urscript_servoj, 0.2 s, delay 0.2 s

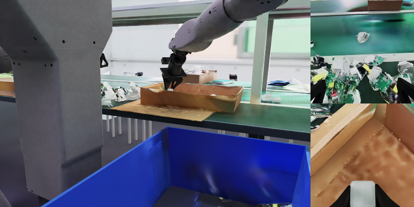R joints -54 -47 88 99 -68 -39 -8, 543 -64 58, 31 40 -86, 78 -63 -1, 29. L joints -30 3 4 -126 3 25 0, 450 264 161, 94 5 -34, 4 -100 -3, 89. Camera -496 -616 231, 84 50 -20, 51 -86 0
servoj([-0.9345, -0.8183, 1.5441, 1.7330, -1.1792, -0.6833, -0.1407]) # right
rq_move(173) # right
servoj([-0.5288, 0.0503, 0.0650, -2.1923, 0.0542, 0.4420, -0.0086]) # left
rq_move(3) # left

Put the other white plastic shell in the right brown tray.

servoj([-0.9319, -0.7895, 1.5479, 1.6737, -1.1612, -0.6426, -0.1261]) # right
rq_move(205) # right
servoj([-0.5262, 0.0521, 0.0691, -2.1949, 0.0569, 0.4469, -0.0064]) # left
